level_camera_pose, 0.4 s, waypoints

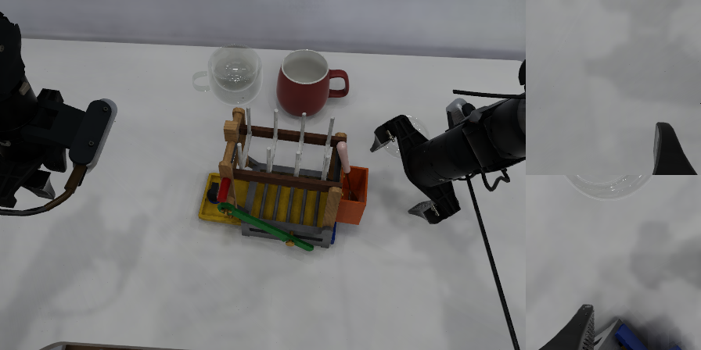R 200 619 391, -22 91 34, 50 41 -76, 99. L -255 505 315, -5 100 0, -14 0 -99, 29. Camera 694, 0 84 54, 100 0 0
R550655348478591534550541424099 L436626329495600500486500401029

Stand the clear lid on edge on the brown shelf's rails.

R555657357503588548582525449100 L436626329495600500486500401030
